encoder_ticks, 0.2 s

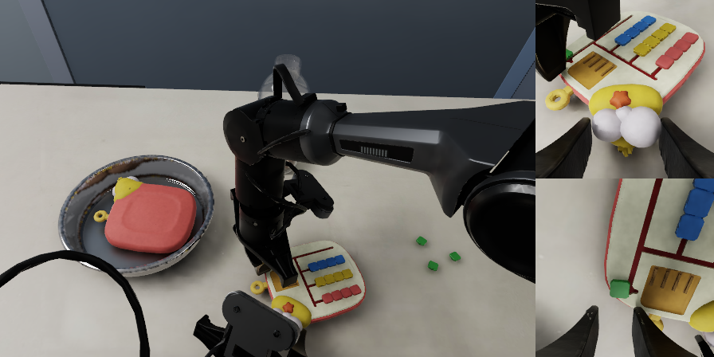R joints 50 127 -93 7 67 105, 278 4 33, -4 1 -100, -88 -47 4, 23. L joints -81 118 -36 -65 -49 12, 179 -27 31, 73 -41 -54, -49 -87 1, 50. Camera 0 7 509, 68 -2 -73, 3 -100 4
2618,3498,993,2124,2813,3243,23,1127,3395,1643,1306,1489,2182,50

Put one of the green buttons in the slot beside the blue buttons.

2616,3487,981,2123,2832,3245,24,1125,3397,1630,1287,1499,2205,13
